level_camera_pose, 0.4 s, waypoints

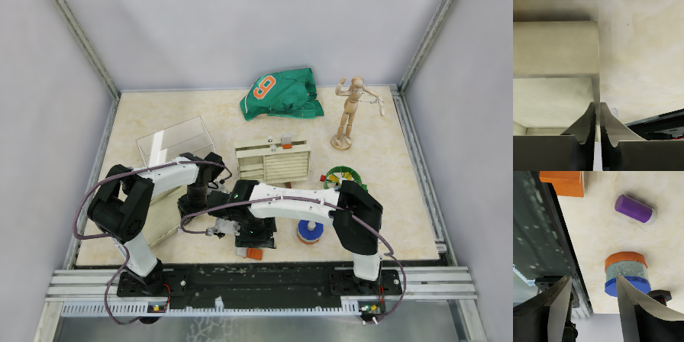R 16 859 272, 12 99 -4, 6 3 100, 44. L -248 931 355, -18 97 -15, 62 -1 -79, 4. Camera 952, -3 87 50, 100 3 0
R504715318512599496506503600044 L438733339482597485562499421004

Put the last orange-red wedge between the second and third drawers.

R479722314516599498511500599044 L438733339482597485562499421000
